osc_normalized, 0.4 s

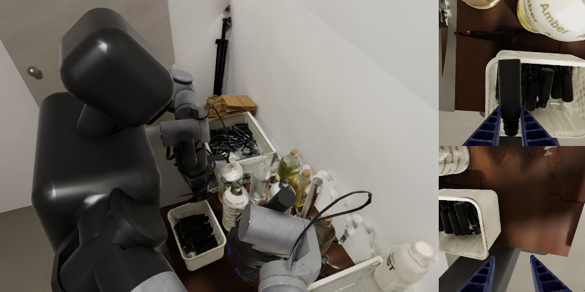R 216 -191 198, -6 30 -95, 0 -95 -30, 39. L 201 56 167, 7 -2 -100, 12 -99 3, 23. Camera 65 -454 906, 28 66 -70, 92 -39 0

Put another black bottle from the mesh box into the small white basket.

[0.000, 0.000, 0.000, 0.000, 0.000, 0.000, 0.23, -0.174, -0.524, -0.170, 0.005, 0.000, -0.124, 0.81]
